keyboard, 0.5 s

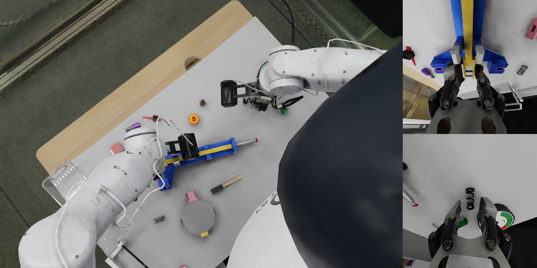R 156 1054 301, -17 99 0, -2 0 100, 41. L -125 1050 108, 1 100 0, 24 0 -97, 25. Camera 1082, 0 98 18, 100 0 0

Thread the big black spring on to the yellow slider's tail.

R> a2 f14 x1 L> x25
